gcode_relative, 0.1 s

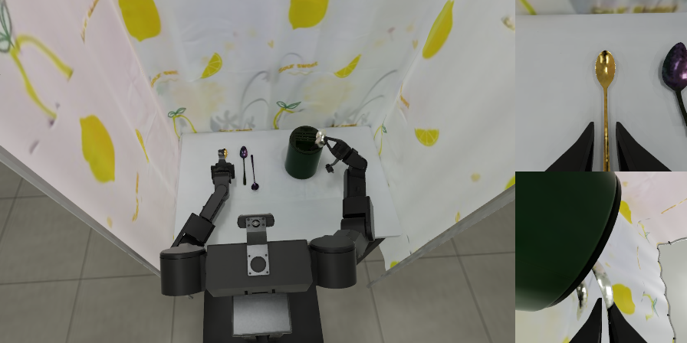R 544 -304 238, 47 79 39, -72 8 69, 5. L 562 136 44, 78 3 -63, 2 -100 -2, 19. Camera -198 -1 1287, 50 -1 -87, -5 -100 -2

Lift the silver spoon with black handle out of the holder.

T1 G91 G1 X0.6 Y-2.6 Z10.7 A0.1 B0.2 C-0.1 S0.0
T2 G91 G1 X-1.6 Y-4.0 Z7.3 A3.3 B-3.1 C0.2 S20.6
